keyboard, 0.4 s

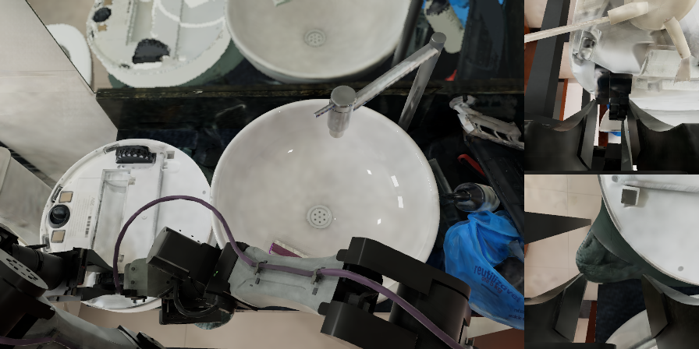R -175 818 144, -54 84 2, -6 -6 100, 68. L -343 818 160, 35 94 -1, 3 0 100, 34. Camera 930, -7 91 41, 100 7 0

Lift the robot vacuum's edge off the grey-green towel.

R> d1 f1 x1 L> a3 r17 w12 k3 e1 x34
